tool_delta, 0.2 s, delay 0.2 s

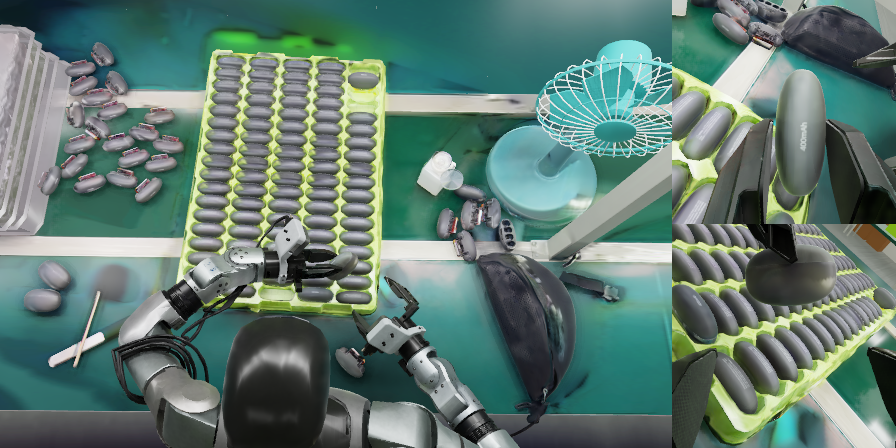R 78 975 205, -55 26 79, 65 -46 61, 81. L 8 962 266, 95 29 11, 23 -43 -87, 26. Camera 1083, 1 94 33, 100 -1 0

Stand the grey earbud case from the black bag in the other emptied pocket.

R487522457523490530501 L480497467502471520474
